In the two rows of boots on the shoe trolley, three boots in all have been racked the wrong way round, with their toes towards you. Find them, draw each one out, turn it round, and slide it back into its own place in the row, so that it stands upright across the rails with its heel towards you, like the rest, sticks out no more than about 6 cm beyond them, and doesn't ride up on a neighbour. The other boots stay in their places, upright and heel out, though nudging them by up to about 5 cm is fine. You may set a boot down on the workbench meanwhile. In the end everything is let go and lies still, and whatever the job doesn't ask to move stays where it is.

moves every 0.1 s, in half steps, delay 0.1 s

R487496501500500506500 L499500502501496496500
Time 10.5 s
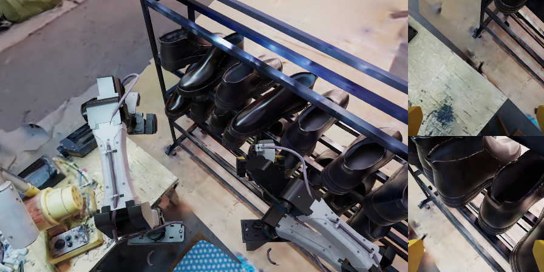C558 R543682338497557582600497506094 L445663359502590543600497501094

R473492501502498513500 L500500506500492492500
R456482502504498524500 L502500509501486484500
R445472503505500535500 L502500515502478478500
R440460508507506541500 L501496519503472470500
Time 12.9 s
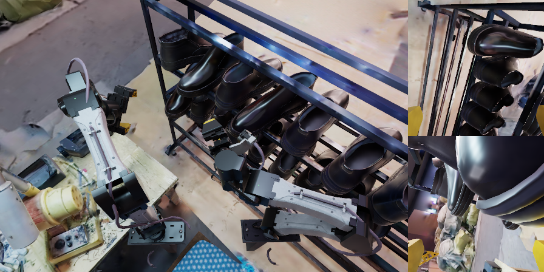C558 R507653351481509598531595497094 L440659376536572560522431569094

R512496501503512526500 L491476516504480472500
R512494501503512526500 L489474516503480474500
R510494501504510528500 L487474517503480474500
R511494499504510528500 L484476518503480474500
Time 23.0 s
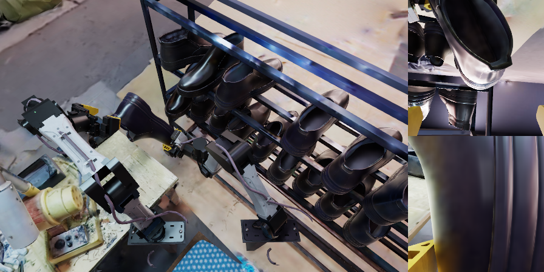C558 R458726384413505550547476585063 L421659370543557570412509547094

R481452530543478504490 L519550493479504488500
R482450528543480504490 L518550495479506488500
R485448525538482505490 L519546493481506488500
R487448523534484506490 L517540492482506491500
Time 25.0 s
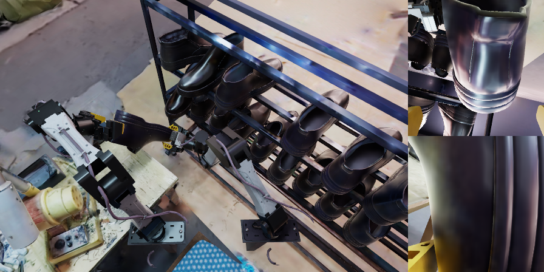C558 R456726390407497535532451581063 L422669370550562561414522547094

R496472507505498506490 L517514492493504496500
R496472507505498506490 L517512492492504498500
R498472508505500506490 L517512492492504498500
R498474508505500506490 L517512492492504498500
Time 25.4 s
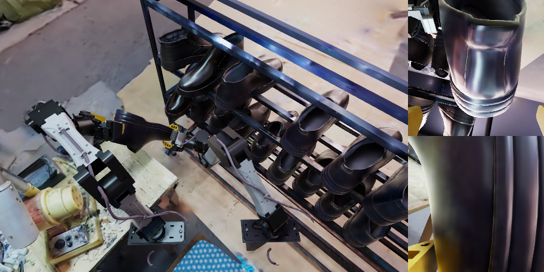C558 R456726390406496535532451581063 L422669370550562561415523547094

R498474508505500506490 L517512492492504498500
R498474508505500506490 L517512492493504496500
R498474508505500506490 L512512493494504498500
R498474508505500506490 L510508495
R498476506 L508508494
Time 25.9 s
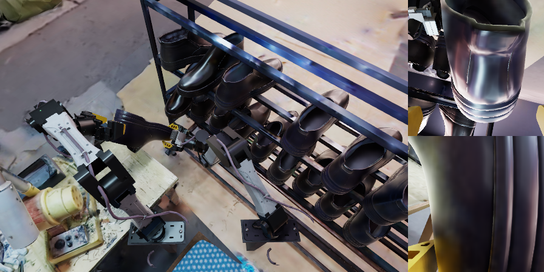C558 R455725390406495535532450581063 L423670370550563560415523547094

R499482504 L508506494
R501488504 L508506494
R501488504 L508506494
R499488504 L508506494
R499488502 L508506494
R499490502 L508506494
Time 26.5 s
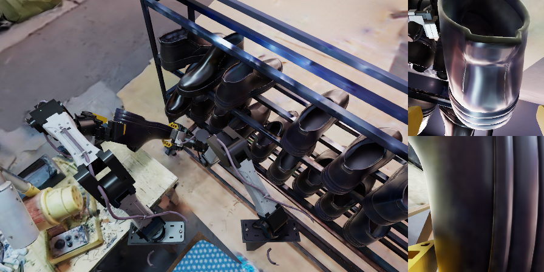C558 R455724390406494534532450580063 L423670370551563559415524547094

R499490502 L506502495
R499490502 L503500497
R501490502
R499490502
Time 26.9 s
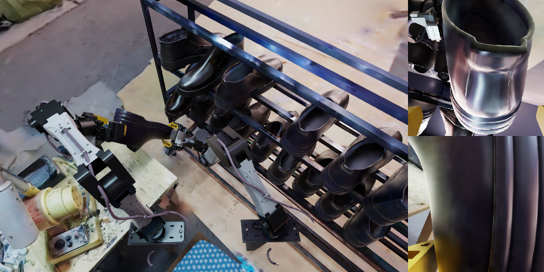C558 R455724390406494534532450580063 L424671369551563558416525548094

R499490502 L504522495494504500500
R499490502 L506546493487508501500
R499490502 L510572495480510505500
R499490502 L511586497477512508500
R501490502 L506568500481510507500
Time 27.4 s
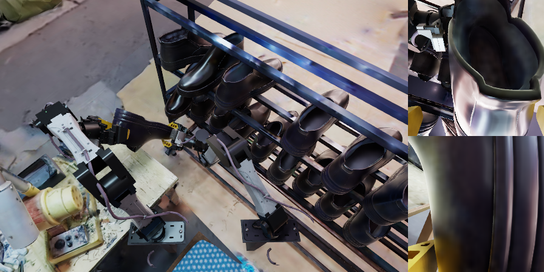C558 R455724390406494534532450580063 L426679368553568551418527550094

R499490502 L510562501479508507500
R499490502 L515564506481508509500
R499490502 L516560511481506509500
R500492500 L514552508479502507500
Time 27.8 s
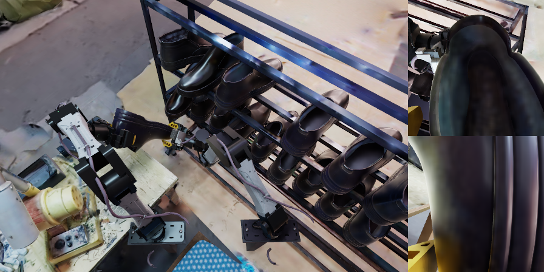C558 R455724390406494534532450580063 L430689368553574541420528553094

R500492500 L507534506486498504460
R498492499 L501524502489498501460
R493492494 L506516500492500498460
R493492494 L504516499492500498460
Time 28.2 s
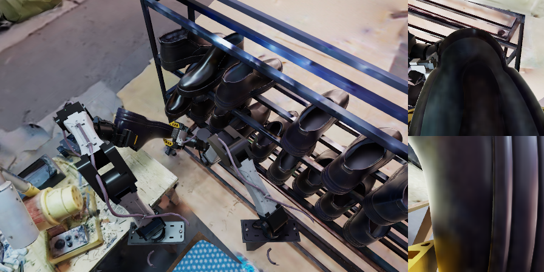C558 R457724392406494535533449580062 L430691370550577539419526552079

R493492494 L504516499492500498460
R495518488495498496490 L511500505500500494490
R497544482492498491490 L517484513507500490490
R496542484492498491533 L517486513507500490490
R498540485492498491533 L517486513507500490490
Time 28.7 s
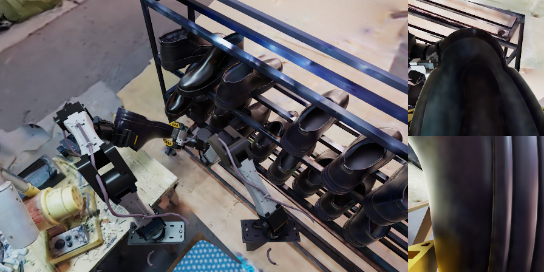C558 R457724392407494535533449580068 L430691370550577539419526552079

R498540485492498491525 L517486513507500490490
R498544485493498490500 L515480515510498488490
R498544485493498490500 L515478515512496489490
R498544485493498490500 L514478517512496487490
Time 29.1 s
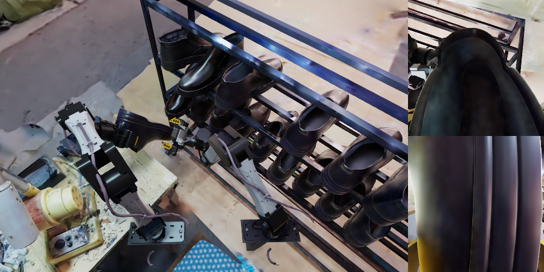C558 R456723392406494534533450580094 L430692369550578537419527552079

R512524472495498490500 L514476517512498487490
R526504460495498490500 L514470517514498487490
R541486445495498490500 L513472520514498487490
R549480439495500490500 L513472520514498487490
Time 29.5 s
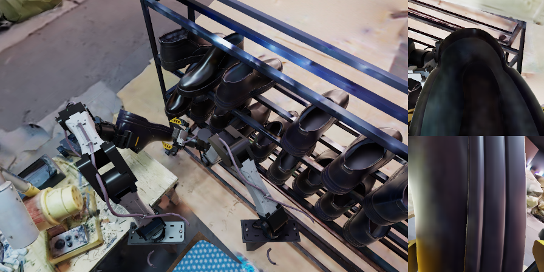C558 R458718388406493534533449580094 L430693369550578537419528552079

R554486441495500490500 L511472520514496487490
R541508451491500487500 L512460510521506500490
R526528462488500484500 L513448498528514512490
R512546466486500483500 L516436488533522522490
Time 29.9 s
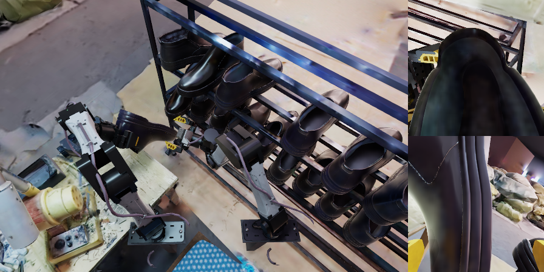C558 R464708383407490534534448578094 L430693368550579536420526553079

R505554468484500483500 L520422481540526528490
R506558466484500483500 L524412480543530531490
R509556467486500483500 L528414481543532531490
R512554466486500483500 L530418482541534531490
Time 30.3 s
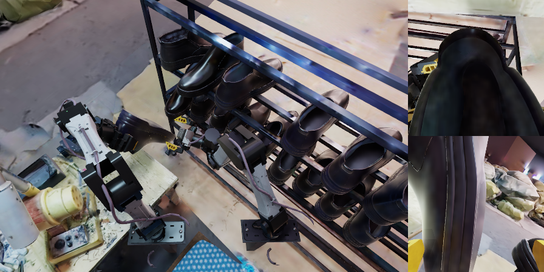C558 R465707382406492534534449579094 L431685364540583540425504566079

R512556466486498483500 L530420482541534531490
R512560466484498483500 L530418482539534530490
R512562466484498483500 L532416482539534532490
R512564464484498483500 L532414484541536532490
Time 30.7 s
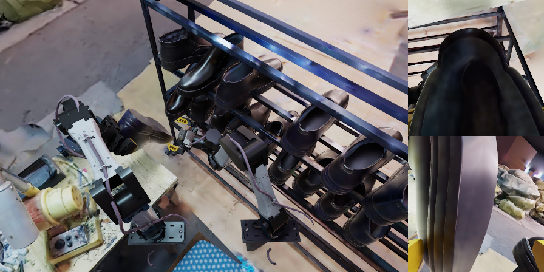C558 R466708380406493534533450580094 L434677359532584544437485576079

R512562464484498483500 L533408487543536533490
R512562464484498483500 L533404487544536534490
R510560463484498483500 L534398489544536535490
R509560463484496483500 L534396489546536536490
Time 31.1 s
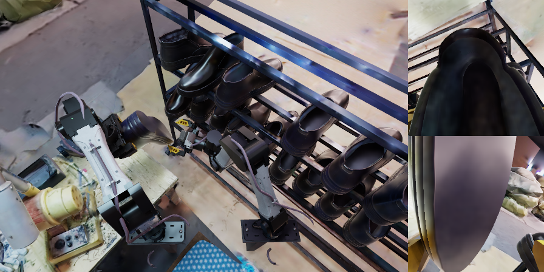C558 R467708378406495534532451581094 L438670355526584548455466582079

R509560463484496483500 L537396488546538536490
R505560460486496483500 L537398486546538536490
R504560457484496483500 L539398486544538535490
R502562457484496483500 L542400485544538534490
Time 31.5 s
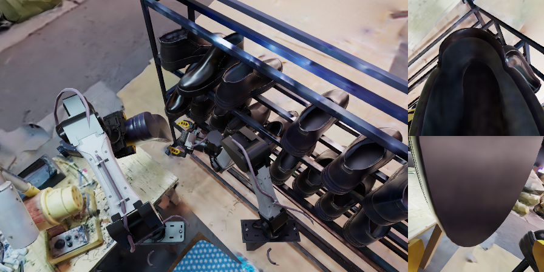C558 R467709377406497534531452582094 L442660352520580556477449583079

R500560456484494485500 L542400485544536534490
R500560458485496485500 L543402481546536534490
R500560458484496485500 L545400480546538534490
R498560456484496483500 L546402478544538534490
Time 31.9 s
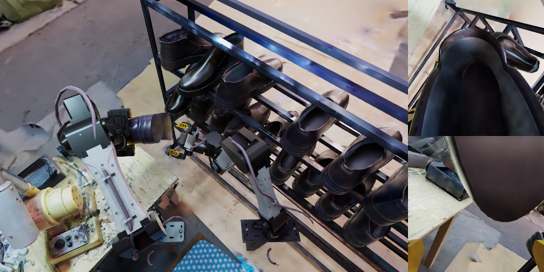C558 R466710374405498532529453583094 L446651349517575564499435576079

R498558458486496483500 L548402478544538534490
R499556460485496485500 L550404477544538534490
R498560462485498485500 L553402476546540534490
R498560464484498485500 L554404472546540534490
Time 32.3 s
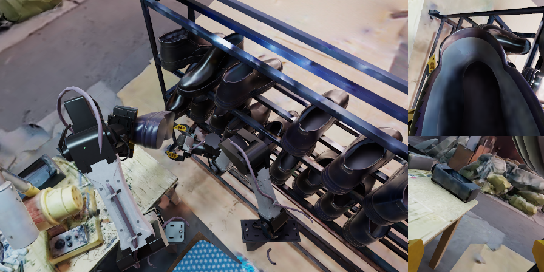C558 R465710372405499530528454584094 L451643346517570570520428567079

R496560463484498483500 L554404470546540534490
R495562465484498483500 L557404468545540532490
R495558467485498485500 L557404468546540530490
R494556469487500486500 L557406467547540530490
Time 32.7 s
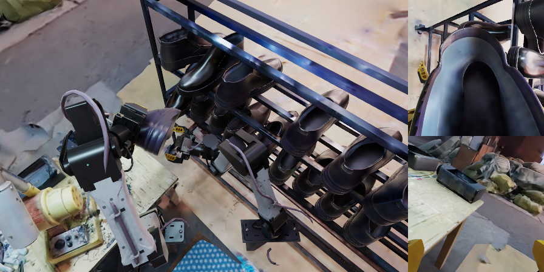C558 R463710370404500528525456586094 L457632342519561577546425548079

R494558471487500486500 L558406465547540530490
R491558473487500486500 L557406467548542528490
R491558474487500486500 L557406468548542528490
R488560476487500486500 L558414471546544528490
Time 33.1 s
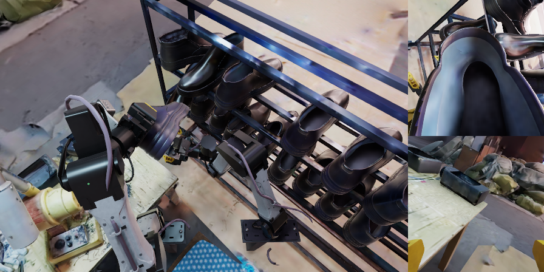C558 R461710368404500527525457587094 L463624338524552582563427528079

R486560477487500486500 L560420473546544528490
R483560480487500486500 L559424475547546526490
R482564482488498484500 L557430477545546525490
R482568482488498484500 L556440472543546525490
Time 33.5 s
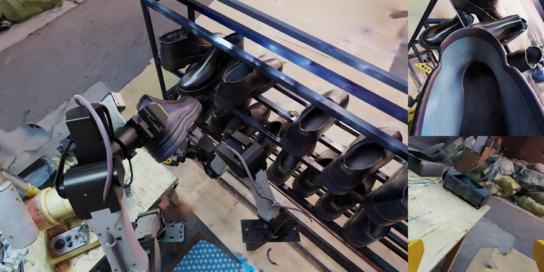C558 R458709366403499526524458588094 L470619336534546582574433507079

R482572482488500484500 L562442466545548523490
R481576480486500483500 L560450463544548521490
R482584482484500483500 L552462465537542517490
R488586484485500481500 L538466469532532513490
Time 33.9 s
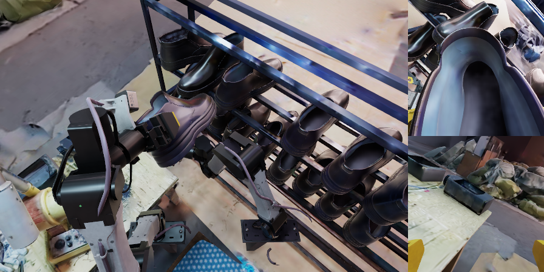C558 R454708366403497524523458588094 L478615331549538578580444477079

R489586487485500481500 L534466476532530511490
R489584487487500482500 L531466478533526509490
R488584484487500482500 L532466476535526510490
R490588483487500482500 L528466475531524509490
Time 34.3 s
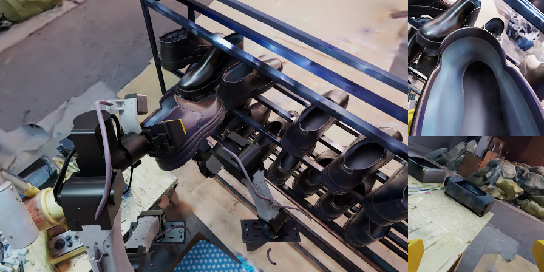C558 R452708366403497524523459588094 L482615330556535575579451464079

R490588485487500482500 L519468478531518509490
R490586485487500482500 L520468483535518510490
R490584485488502482500 L518468482533518507490
R494584486488502482500 L509468482526510503490
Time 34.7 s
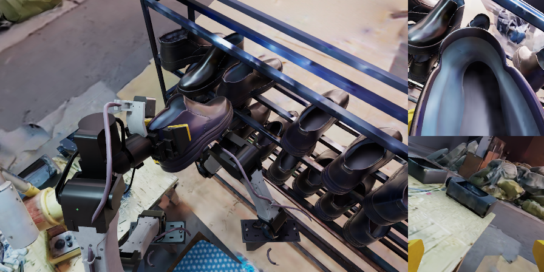C558 R450708365403497523522460589094 L486616329563532571577459451079

R498586485487502480500 L507466483523506500490
R501584488487502480500 L504462485521506498490
R502582486489502480500 L502464486520504497490
R502580486488502482500 L502464484518504497490
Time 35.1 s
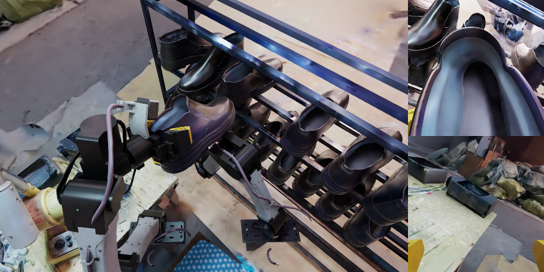C558 R450709365403498523522460589094 L486616329562531572577461450079

R502580486488500482500 L507464481518506497490
R502580486488500482500 L507464481518506497490
R502580486490500483500 L505464483518504497490
R502580486490500483500 L504464485518504497490
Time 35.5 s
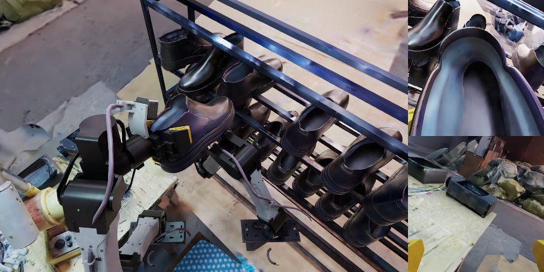C558 R450709366403498523523461589094 L486616329563531571577461449079

R502580486491500481500 L502464484518502497490
R502580484489500480500 L502464484518502497490
R502580484490500483500 L502464486518502497490
R502580486490500483500 L500464485516502496490
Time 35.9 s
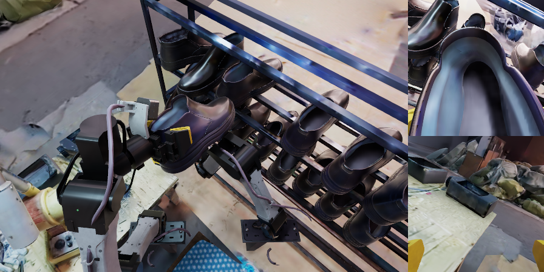C558 R450709366403498523523461589094 L486616329563531571577462449079

R502580484490500483500 L502464486516502496490
R502580484489500480500 L504464485518504497490
R502580484489500480500 L504464485518504497490
R502580484489500480500 L502464486516502496490
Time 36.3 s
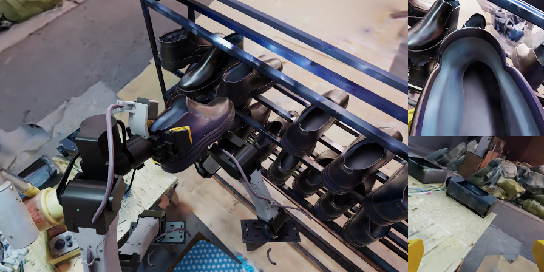C558 R450709366403498523522461589094 L486616329563531571577462449079

R502578484490500483500 L502464486516502496490
R502578484490500483500 L502464484516502496490
R502578484490500483500 L502464486518502497490
R502578484490500483500 L502464486518502497490
R502578484490500483500 L502464486516502496490
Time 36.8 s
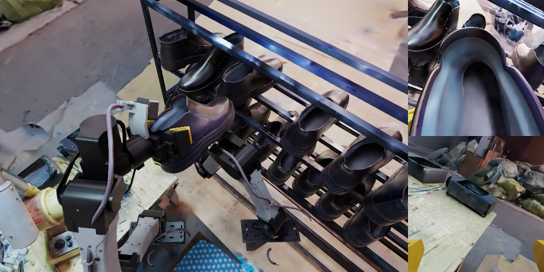C558 R450709366403498523522461589094 L486616329563531571577462449079

R502580484491500481500 L502464486516502496490
R502580484491500481500 L502464486518502497490
R504570487492500483500 L502464486518502497490
R504560487494502486500 L502464484516502496490
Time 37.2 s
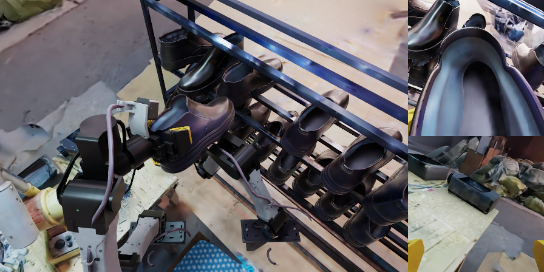C558 R450711365403499523522462590094 L486616329563531571577462449079

R504560487494502486500 L502464484516504496490
R504560487494502486500 L502464486518502497490
R504560487494500486500 L504464485516504496490
R506560487494500486500 L502464484516504496490
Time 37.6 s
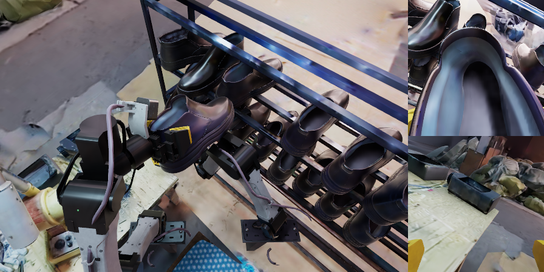C558 R449711365403499524522462590094 L486616329563532571577462449079

R506560487494500486500 L502462484518504497490
R506560487494500486500 L504462485518504497490
R506560487494500486500 L507462483518506497490
R506560487494500486500 L504464485516504496490
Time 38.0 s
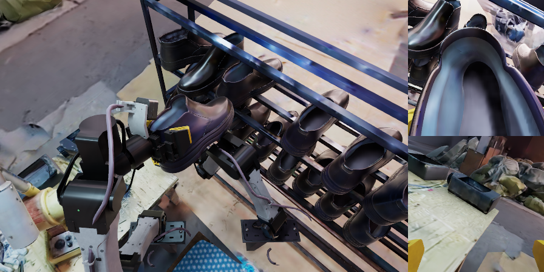C558 R449712365403500524522462590094 L486616329563531571577462449079

R506550487494500486500 L504464485516504496490
R505536489496500491500 L505462483516504496490
R504520493 L505462483516504496490
R504516495 L504462485518504497490
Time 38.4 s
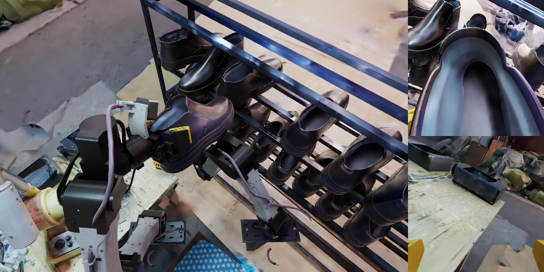C558 R450717364403505523520463591094 L486616329563531571577462449079

R504512495 L504462485518504497490
R504510495 L504464485516504496490
R504510495 L504464485516504496490
R500512494 L507464483523506498490
R496516493499500496500 L510466480529510502490
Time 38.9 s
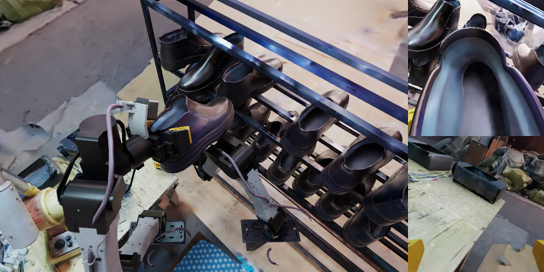C558 R450718364403505523520463591094 L486616329563531571577462449079

R490520493 L515466477536514506490
R485522494 L515466475541516510490
R482522497 L519466478547518509490
R477514502 L516466480550516508490
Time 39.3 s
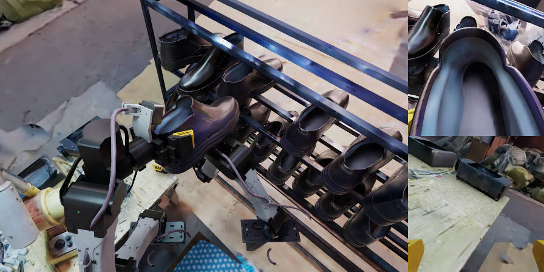C558 R448722362403508522518464592094 L489616328568525569573472438079

R471502506501500502500 L520464483552516507490
R469496508 L521462485553516505490
R466496509501498504500 L530464503552516500490
R464496508500498506500 L537468515549516497490
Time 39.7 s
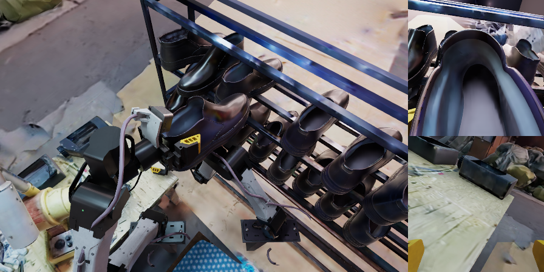C558 R444724362403507522518464592094 L495615328576513564565489425079

R464492508500498506500 L546480528538514496490
R464490508500498508500 L549488533531510494490
R471486508500498508500 L542486529524506495490
R473488509498498508500 L540492534518502495490
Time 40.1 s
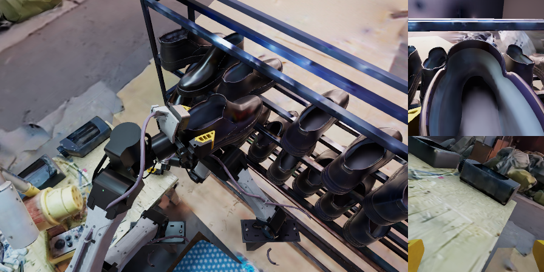C558 R440724362402504520517463591094 L505619334582506556556498417078

R473486509497498510500 L539488538517500492490
R475484507499498510500 L534480533517500490490
R476486505499498510500 L536484533515498492490
R476486505500498508500 L541488537515498492490
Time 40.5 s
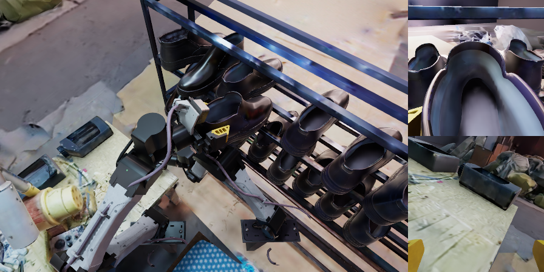C558 R436723363402501519517463591094 L515626343584508554554498416078

R477486506498500508500 L532474526517498490490
R479486507498500508500 L535472529515498490490
R479488508498500508500 L543468531515498490490
R481488509500500508500 L536470527513498491490
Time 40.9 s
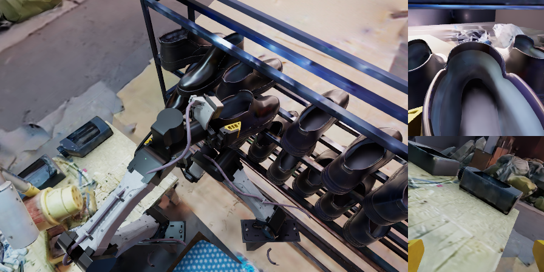C558 R434723363402499518517464592094 L524630349585507552552499415078

R483486510500500508500 L540468526511496491490
R483486510500498508500 L550462529511496491490
R485486508498500506500 L539460524510496493490
R485486508498498506500 L541458524510496493490
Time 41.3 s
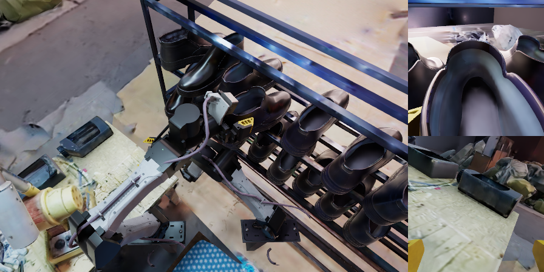C558 R432723364402498518518463591094 L532631353585506552552499415078

R485484510498498508500 L547456526510496493490
R483484510500498508500 L560460532510496495490
R485488510498498508500 L560464532507496496490
R485488508498498508500 L556468531507494496490
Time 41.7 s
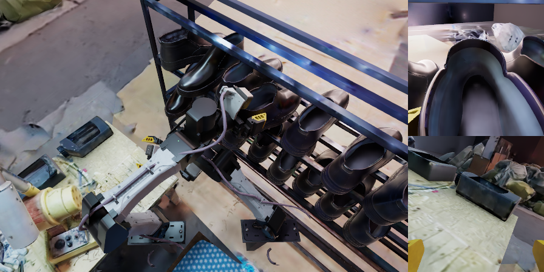C558 R430722365402495518519464591094 L542632358585508552552499415078

R485486508500498508500 L555474532506494495490
R487484509500498508500 L548484528505494497490
R488486507500498506500 L540494526505494497490
R491488504 L522500517506496495490
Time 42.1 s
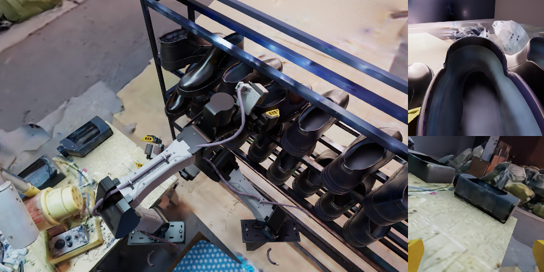C558 R429722366402493518519464591094 L551634362585509552553499415078

R493488502 L507508510507496496490
R493488502 L502532509502496501490
R493488502 L501554511496494507490
R493488502 L501548511495494509490
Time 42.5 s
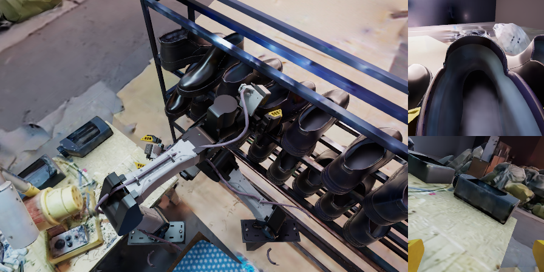C558 R429722366402493518519464591094 L552636362585507553553499415078

R493488502 L503542511495494509490
R493488502 L505538512496496507518
R496490501 L505536512496496507518
R498494499 L505534512496496507515
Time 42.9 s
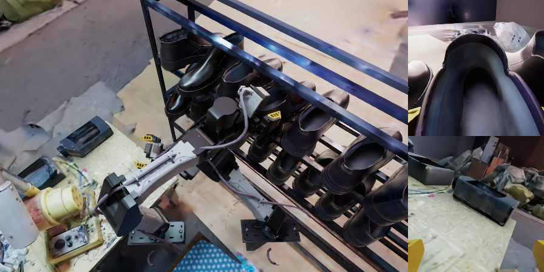C558 R428721367402492518520464591094 L552639362584509553553499415093

L503522511498496506500
L503522511498496506500
L503522511498496506500
L485512500498496506500
L467502486498496508500
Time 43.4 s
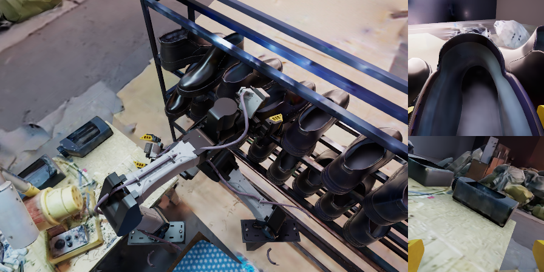C558 R428721367402492518520465591094 L551639362584510553554500416093

L448488472498496506500
L436454463505496497500
L434436460509498492500
L448448472509498492500
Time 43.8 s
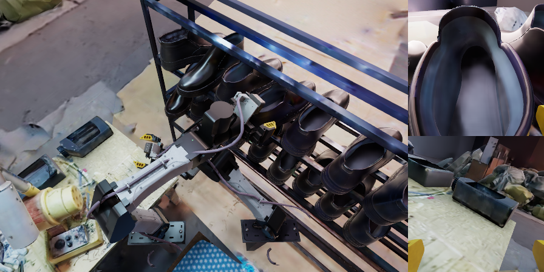C558 R428721367402492518520464591094 L545640357583516553554499416093

L457470482506498495500
L464486488
L465488486
L467480486504498495500
